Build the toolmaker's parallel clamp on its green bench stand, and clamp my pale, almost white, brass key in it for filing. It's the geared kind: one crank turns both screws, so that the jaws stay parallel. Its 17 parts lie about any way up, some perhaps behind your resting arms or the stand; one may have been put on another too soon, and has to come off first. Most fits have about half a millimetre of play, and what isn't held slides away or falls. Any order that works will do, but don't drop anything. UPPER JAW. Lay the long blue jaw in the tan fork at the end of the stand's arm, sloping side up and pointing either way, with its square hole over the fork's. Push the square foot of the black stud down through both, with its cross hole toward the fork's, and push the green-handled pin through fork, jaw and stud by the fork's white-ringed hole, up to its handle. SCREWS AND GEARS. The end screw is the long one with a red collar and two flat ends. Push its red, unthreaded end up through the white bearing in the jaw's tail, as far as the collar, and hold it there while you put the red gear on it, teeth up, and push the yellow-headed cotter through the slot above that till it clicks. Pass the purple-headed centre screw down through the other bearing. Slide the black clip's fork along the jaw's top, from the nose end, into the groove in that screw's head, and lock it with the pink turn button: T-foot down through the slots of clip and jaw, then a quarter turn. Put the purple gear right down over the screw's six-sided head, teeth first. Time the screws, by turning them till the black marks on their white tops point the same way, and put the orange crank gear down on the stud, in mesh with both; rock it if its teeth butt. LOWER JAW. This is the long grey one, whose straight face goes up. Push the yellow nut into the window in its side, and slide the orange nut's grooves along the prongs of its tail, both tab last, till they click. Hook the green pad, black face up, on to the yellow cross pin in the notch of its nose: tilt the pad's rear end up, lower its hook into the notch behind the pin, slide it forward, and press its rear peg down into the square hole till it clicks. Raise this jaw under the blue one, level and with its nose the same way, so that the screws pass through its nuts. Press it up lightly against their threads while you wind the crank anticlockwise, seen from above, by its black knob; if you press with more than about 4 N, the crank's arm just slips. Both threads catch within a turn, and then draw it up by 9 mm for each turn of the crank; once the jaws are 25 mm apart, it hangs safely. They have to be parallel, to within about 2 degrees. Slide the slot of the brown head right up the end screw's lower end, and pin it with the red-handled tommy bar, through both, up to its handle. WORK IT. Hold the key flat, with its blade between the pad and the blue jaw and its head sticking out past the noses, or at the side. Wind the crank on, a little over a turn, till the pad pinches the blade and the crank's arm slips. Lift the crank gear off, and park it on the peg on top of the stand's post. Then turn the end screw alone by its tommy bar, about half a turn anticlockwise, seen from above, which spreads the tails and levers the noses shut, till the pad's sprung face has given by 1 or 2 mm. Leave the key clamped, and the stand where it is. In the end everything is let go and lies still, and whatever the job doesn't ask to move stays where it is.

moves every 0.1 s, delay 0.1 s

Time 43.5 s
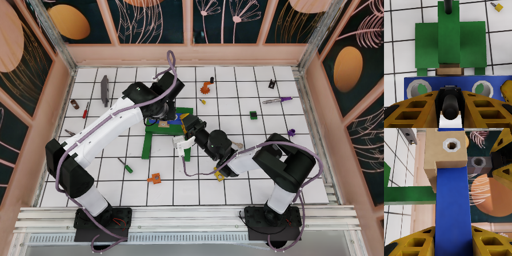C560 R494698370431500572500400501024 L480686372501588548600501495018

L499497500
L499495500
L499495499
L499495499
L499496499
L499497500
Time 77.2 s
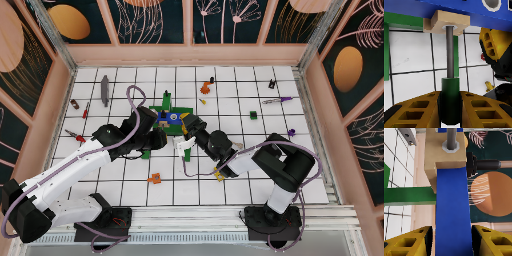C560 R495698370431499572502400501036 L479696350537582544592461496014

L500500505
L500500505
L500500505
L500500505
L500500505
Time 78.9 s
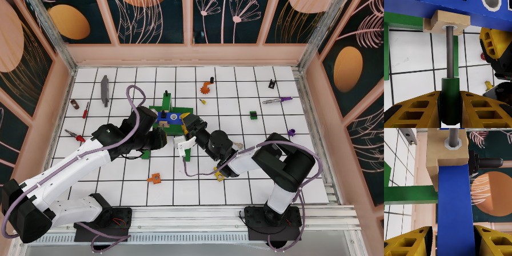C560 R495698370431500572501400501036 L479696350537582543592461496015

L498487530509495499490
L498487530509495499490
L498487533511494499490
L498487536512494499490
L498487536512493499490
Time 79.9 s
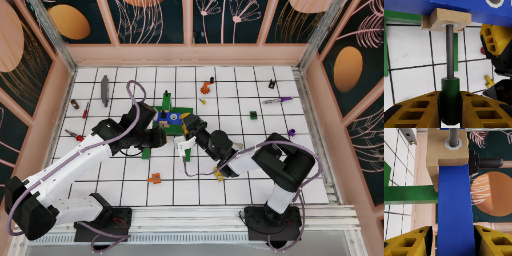C560 R495698370431500572501400500036 L479696350539585536592460495015

hold
L500501502
L500502503
L500498507503498500490
L500494511505497499490
L501490515508497498490
L502486519510496498490
L501487519510496498490
L501489519509496498490
L498491519509496500490
L495493518508496502490
L497489520509496500490
L499485521510496499490
L504482521511496497490
L508479522512497494490
L508481521511497495490
L509483521510497495490
L504487521509497497490
L500491521508496499490
L498492521509496500490
L495493521509495502490
L497489522510496500490
L499485524511496499490
L504482524511496496490
L508479524512497494490
L507482524511497495490
L506485523510497496490
L504485524510496497490
L502486525510496498490
L502486525510496497490
L502486525510496497490
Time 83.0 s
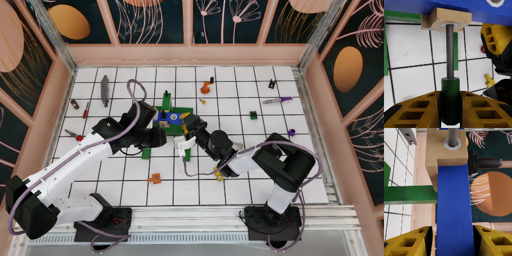C560 R495698370431500572501400500036 L479696350539585535592461495014

L502486525511496497490
L502486525511496497490
L502486525511496497490
L502486525511496497490
L502486525511496497490
L502486525511496497490
L499487524511494499490
L495487524511493500490
L495488524510493500490
L495489524510493500490
L492491523510493502490
L489493523509493503490
L491490525510493502490
L493486526511493501490
L497483527512493498490
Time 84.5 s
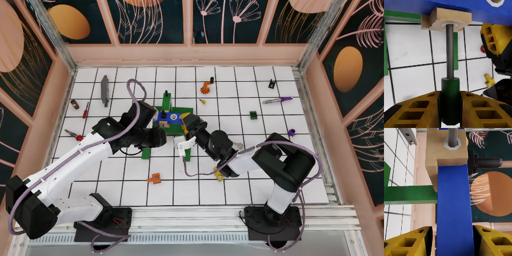C560 R495698370431500572501400500036 L479696350539585535592460495014

L502480527512494496490
L503482527512494496490
L503483527511494496490
L499488526510494499490
L494492526509493501490
L492493526509493502490
L489493526510492503490
L491490528511492502490
L493486529512492500490
L498483530512493498490
L502480530513494496490
L501483530512494497490
L500486529511494498490
L498486530511493498490
L496487531511493499490
L496487531512493499490
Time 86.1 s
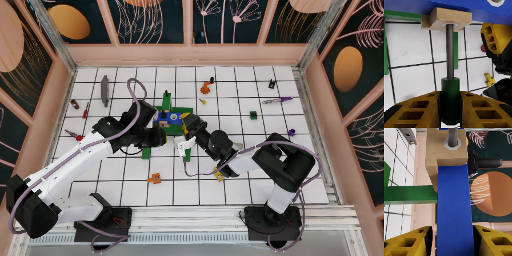C560 R495698370431500572501400500036 L479696350539586534592461495014

L496487531512493499490
L496487531512493499490
L496487531512493499490
L496487531512493500490
L496487531512493500490
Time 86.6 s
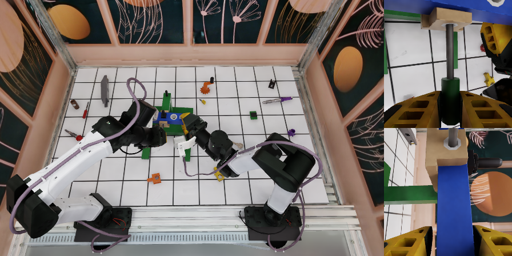C560 R495698370431500572501400500036 L479696350539586533592460495014

L496487531512493500490
L496487531513492499490
L496487531513492499490
L496483531514492499490
L496480531515491498490
L495481530515491499490
L495482530515491499490
L491484530514491501490
L488487531514490502490
L489483532515490501490
L491479533516490500490
L496476533516491497490
L501473533517492495490
L501475533516492495490
L501476533516492495490
L497481532515491498490
L493485532514491500490
L490486532514491501490
L488486532514490502490
L490483533515490501490
L491479534516490500490
L496476534516491497490
L501473535517492495490
L500475534516492496490
L499478534515492497490
L496479534515491498490
L494480535515491499490
L494480535515491499490
L494479535515491498490
L494480535515491498490
L494480535515491499490
L494480535515491499490
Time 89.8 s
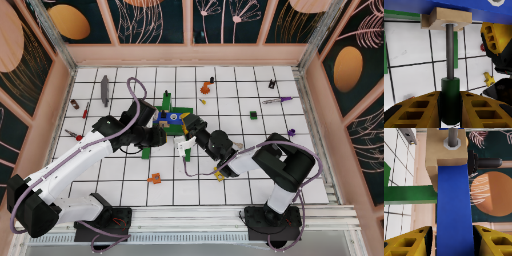C560 R495698370431499572501400500036 L479696350539586533592460495014

L494480535515491499490
L494480535516491499490
L494480535516491499490
L494479534516491499490
L494479534516491500490
L494480534516491500490
L494481533516491500490
L490483534516490502490
L486486534515490504490
L488482535516490502490
L490478536517490501490
L495475536518490498490
L499472537518491496490
L500474536517491496490
L500476536517491496490
L496480536516491499490
L492484535515490501490
L489485535515490502490
L486485535515490503490
L488481536516490502490
L490478537517490500490
L495475538517490498490
L499472538518491496490
L498474537517491497490
L497477537517491498490
L495478537516490499490
L493479538516490499490
L493479538516490499490
L493479538517490499490
L493479538517490499490
L493479538517490499490
L493479538516490499490
L493479538517490499490
L493479538517490499490
L493479538517490499490
L495478537517491499490
L497478536517492498490
L497479536517492499490
L497480536516492499490
L493482536516491501490
L489484536516490502490
L491481537517490501490
L493477538518490500490
L497474539518491497490
L502471539519492495490
L502472538518492495490
L503474538517492495490
L499478538517491498490
L495483538516491500490
L492483537516491501490
L489484537516490502490
L491481539517490501490
L493477540518490499490
L498474540518491497490
L502471540519492495490
L501473539518492496490
L500476539517492497490
L498477540517491498490
L496478540517491498490
L496478540517491498490
L496478540517491498490
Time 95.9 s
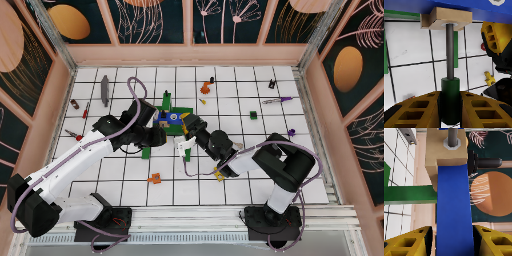C560 R495698370431499572501400500036 L479696350539586532592460495014

L496478540518491498490
L496478540518491498490
L496478540518491498490
L496478540518491498490
L496478540518491498490
L496478540518491498490
L497482534515492499490
L498486527512494499490
L498486527512494499490
L498489523510495499490
L498492519508496500490
L498494516507496500490
L498494516507496500490
L498496514505497500490
L498497512504497500490
L499499509503498500490
L499501506502498501490
L499502505501499501490
L499502505
L499502505
L499502505
L499502505
L499502505
L499502505
L499502505
L499502505
L499502504501499501514
L499503503500499501505
L499503503
L498501500
L497500499
L496500498
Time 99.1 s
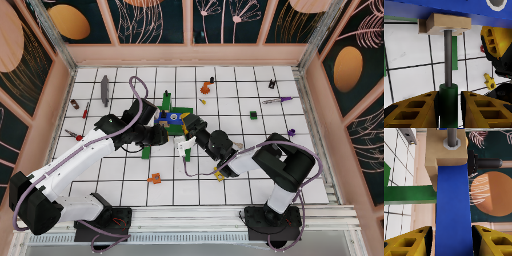C560 R495698370431499572501400500036 L480697352539586532592460495019

L496500498
L497500498
L497500498
L497500498
L498500498
L498500497
L498500497
L498501497
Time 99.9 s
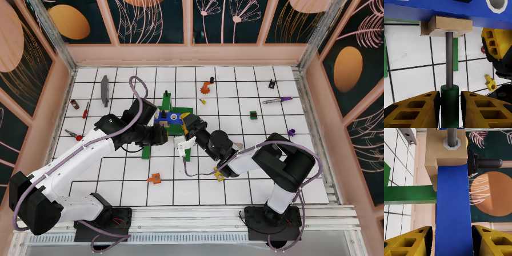C560 R495698370431499572501400500037 L479697352539586533592461495019

L498500498
L499500498
hold
hold
hold
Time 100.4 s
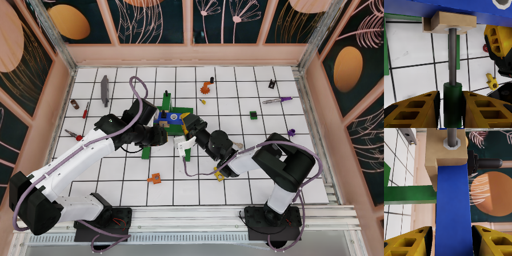C560 R495698370431499572501400500037 L479697351538587532592461496019

L501499500501500500481
L502500500501500500481
L501501500500500500486
L501501500500500500487
L500501500500500500487
L501501500
L501497506503498500490
L501494513506497499490
L501490518508496498490
L502487524511495498490
L503489522510496500490
L504491520509497502490
L498497518508495508490
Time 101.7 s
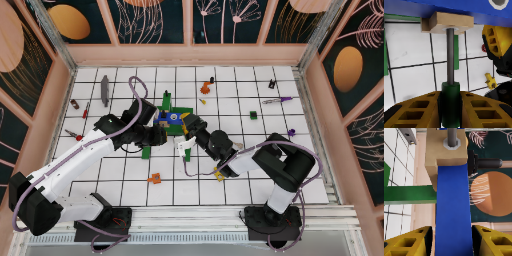C560 R495698370431499572501400500037 L479697351538586532592461495014

L491502517507494514490
L490497521508493510490
L489493523509493504490
L496486525511494495490
L502478528513494487490
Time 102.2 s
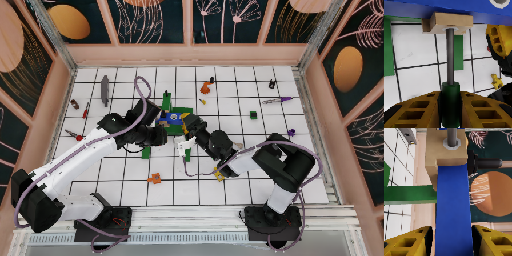C560 R495698370431499572501400500037 L479697351533588533594467494014

L508475528513495482490
L514472528514497478490
L514477526513497481490
L514481524512498485490
L509489521510498494490
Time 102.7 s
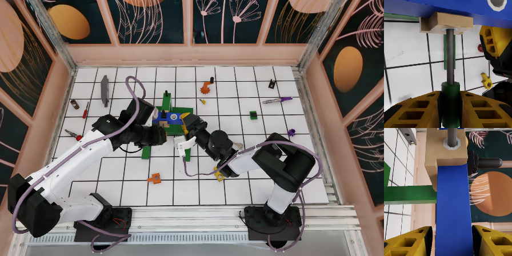C560 R495698370431499572501400500037 L479697351542585532590457496014

L503497518508497501490
L497500518508496508490
L491502518508495515490
L490498521509494516490
L490494522510494515490
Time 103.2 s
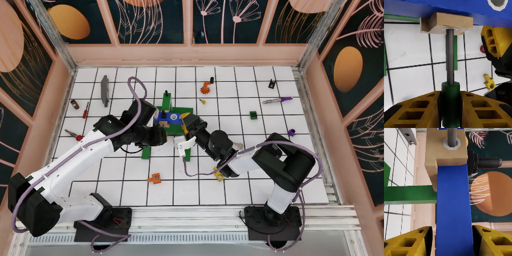C560 R495698370431499572501400500037 L479697351538586533592461495014

L495486525512494507490
L501479527513495500490
L507475527513496492490
L513471527514498486490
L511475526513498486490
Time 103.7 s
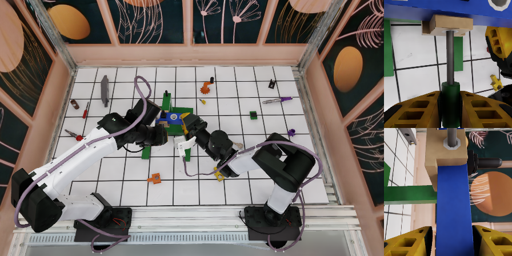C560 R495698370431499572501400500037 L479697352534588533594466495014

L510478525512497487490
L509481524512497488490
L508484523511497489490
L507485522511497490490
L505486521511497494490
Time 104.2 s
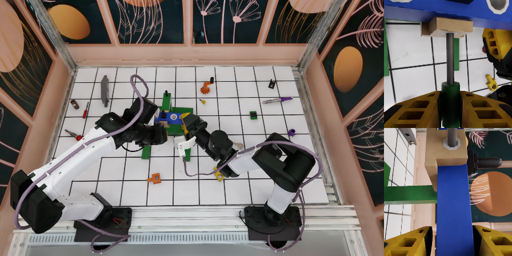C560 R495698370431499572501400500037 L479697352538587532592462496014

L503488520511497498490
L503488520511497498490
L502488520511497498490
L503488520511497498490
L503488520511497498490
L502488520511497498490
L503488520511497498490
L503488520511497498490
L503488519511497498490
L503492516508498498490
L504495512506499498490
L505499509504500498490
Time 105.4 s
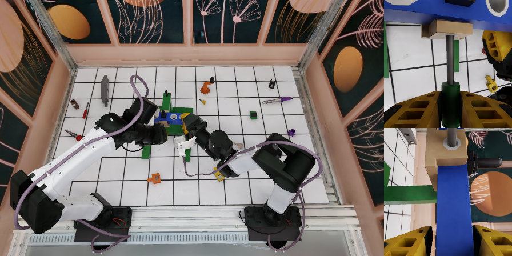C560 R495698370431499572501400500037 L479697352537587533592462496014

L505502506502501498490
L506505503500502498490
L507509500498502499490
L506510499498502500490
L506512499497502502490
L501514499496501505490
L497516499496500508490
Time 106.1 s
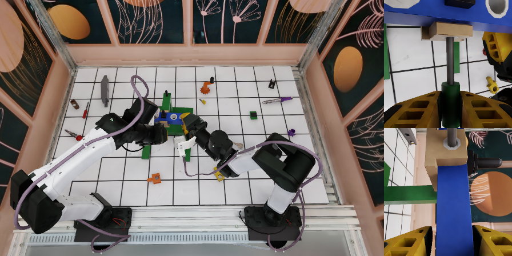C560 R495698370431499572501400500037 L479697353537586534593463495014

L499511502497500504490
L501506506498500499490
L507502507499502493490
L512498509500503488490
L513501507499503488490
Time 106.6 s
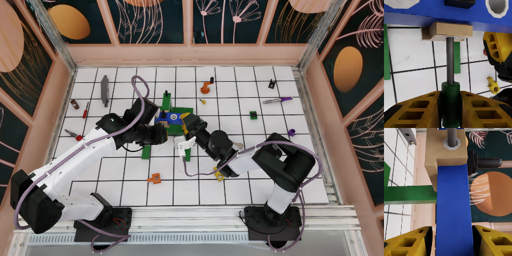C560 R495698370431499572501400500037 L479697353537586534592462495014

L514504505499504490490
L509509501497503497490
L505515498495503502490
L501516499495502506490
L497516500495501511490
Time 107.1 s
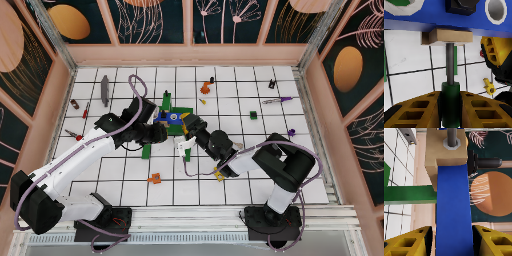C560 R495698370431499572501400500037 L479697354540585534591460495014

L500511503497501509490
L502506506499501507490
L507502508500501500490
L512498510501502494490
L511501509499502493490
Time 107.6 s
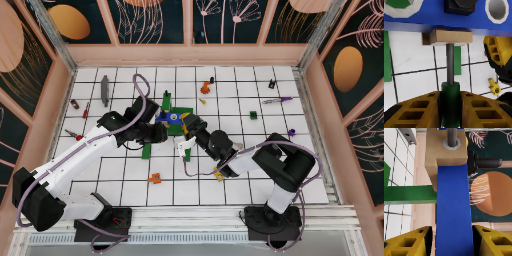C560 R495698370431499572501400500037 L479697354536587534593464495014

L510504508498502493490
L510506507498502493490
L508507507498502495490
L507508505498502498490
L507508505498502498490
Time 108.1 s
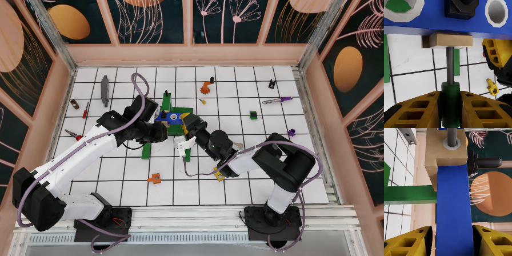C560 R495698370431499572501400500037 L479697355537587534593462495014

L507508504498502498490
L507508504498502498490
L507508504498502498490
L507508504498502498490
L507508504498502498490
L507507503498502498490
L507508503498502498490
L506505503498502498490
L505503503498501498490
L505505503498501499490
L505507503497501501490
L501509503497500504490
L497511503496500507490
L499506506498499503490
L500502509500499498490
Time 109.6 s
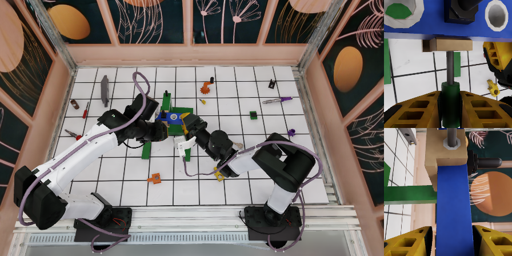C560 R495698370431499572501400500037 L479697356536587534593464495014

L505498509501501493490
L511495509501502488490
L511497507501502489490
L512500504500503490490
L508505500498503497490
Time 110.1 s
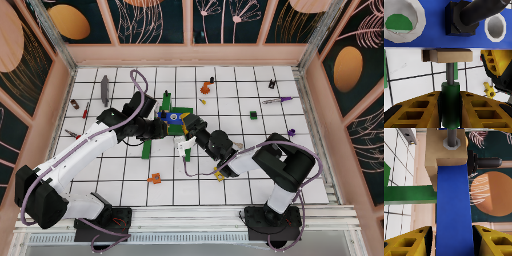C560 R495698370431499572501400500037 L480697358540585534591459495014

L504510497496502502490
L500511497497501507490
L496511498497500510490
L498507501498500509490
L501502504500500507490
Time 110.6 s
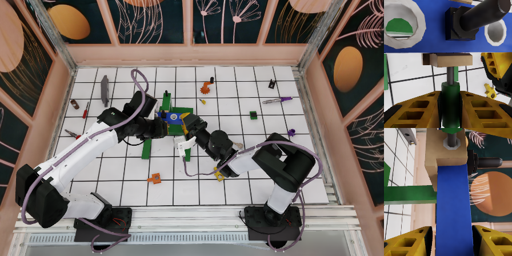C560 R495698370431499572501400500037 L480697358538586534592461495014

L505499506501501501490
L509495508502502496490
L509498506500502494490
L508501505499502494490
L508502505499502494490
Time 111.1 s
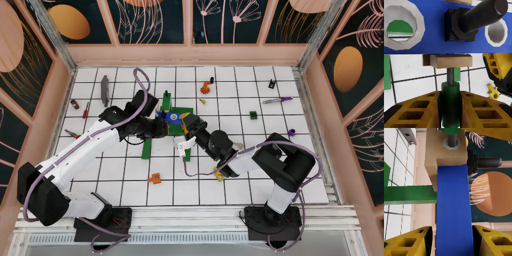C560 R495698370431499572501400500037 L480697359537587534593463495014

L507503504499502496490
L505504503499502498490
L505504502
L505504502
L505504501
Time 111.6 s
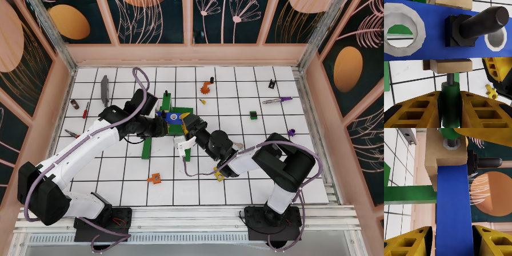C560 R495698370431499572501400500037 L480697359538586534592462495014

L505504501
L505504501
L505504501
L505504501
L505504501
L504502502499501499490
L503501503500500498490
L503503502499501500490
L504504501498501502490
L500506501498500505490
L496508502498499508490
L497504505500499504490
L499499508502499499490
L504496509502500494490
L509492510503501489490
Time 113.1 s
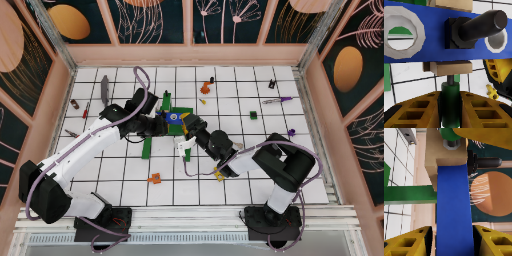C560 R495698370431499572501400500037 L480697360537587533593462495014

L510495508502502489490
L510498506502502491490
L507503502500501497490
L503508499499501503490
L499508499499500507490
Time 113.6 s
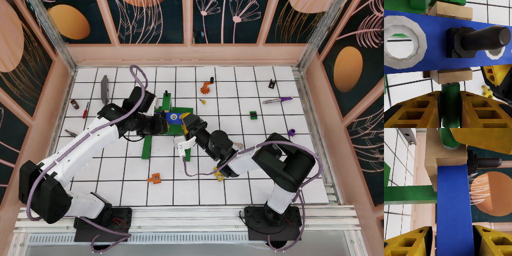C560 R495698370431499572501400500037 L480697361541585533591458496014

L496509500499499511490
L497504504501499510490
L498499507502499508490
L504496508503500502490
L508492509504501496490
L507495507503501495490
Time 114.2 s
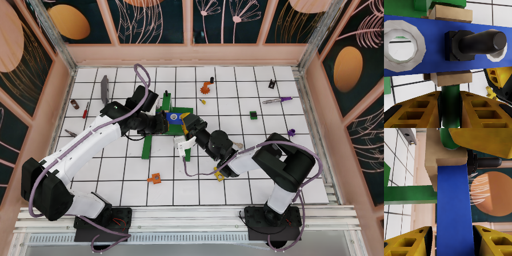C560 R495698370431499572501400500037 L480697362537587533593462495014

L507498506502501494490
L506499505501501494490
L505500504501501496490
L504501503501501499490
L504501503
